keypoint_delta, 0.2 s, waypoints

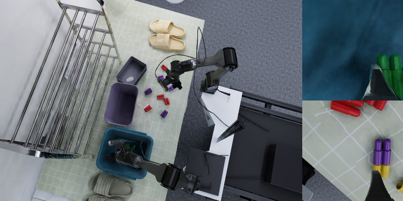R 132 1217 430, 2 100 0, -57 1 82, 41. L -199 1259 -6, -32 95 -5, 94 32 13, 28. Camera 1309, 0 97 26, 100 0 0

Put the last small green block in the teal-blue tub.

R500500500502500497497500504 L500505499476492494527509501
